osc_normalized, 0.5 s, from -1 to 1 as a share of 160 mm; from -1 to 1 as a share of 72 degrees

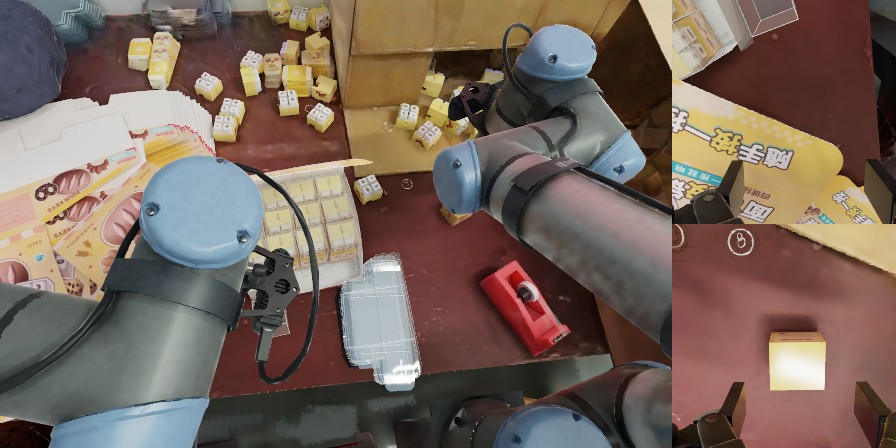R 422 -309 102, 0 0 -100, 40 -92 0, 67. L 223 149 212, 7 28 -96, -97 23 -1, 73. Camera 72 3 747, 42 -9 -90, -10 -99 5

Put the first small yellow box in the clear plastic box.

[-0.002, -0.003, 0.010, 0.000, -0.002, -0.003, -0.51, -0.239, -0.375, -0.404, 0.196, -0.146, -0.513, -0.65]
